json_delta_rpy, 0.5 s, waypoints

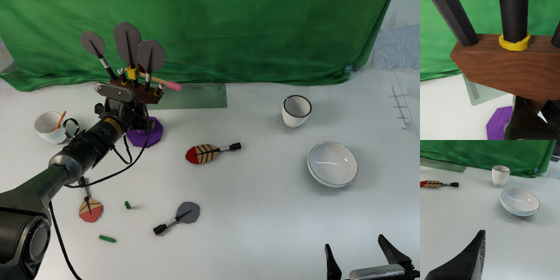R 175 -281 142, 94 7 -32, 12 -98 14, 99. L 528 176 128, 83 -29 -48, -34 -94 -2, 22. Camera 12 15 824, 51 -2 -86, -1 -100 2

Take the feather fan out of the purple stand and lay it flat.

{"left": {"position": {"x": 3.2, "y": -2.6, "z": 22.0}, "rotation": {"roll": -1.7, "pitch": -3.7, "yaw": -0.2}, "grip": 0.00}}
